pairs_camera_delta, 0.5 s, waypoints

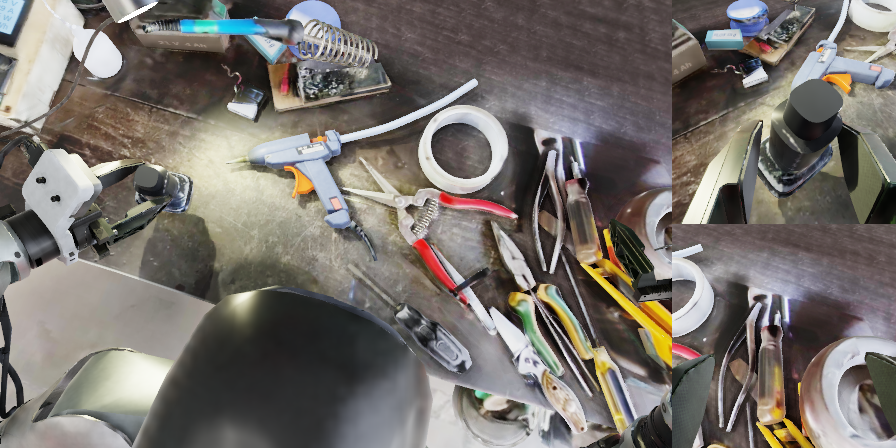R 324 2 533, -9 -67 73, 100 -7 7, 82. L -191 -40 543, 68 -45 58, 63 76 -14, 42. Camera 653, 0 -18 -98

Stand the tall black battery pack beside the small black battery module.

R: position x=+0 y=+0 z=+0 | L: position x=-11 y=-63 z=+20 rotation rx=+0.1 ry=-1.1 rz=-8.4 grip=-42
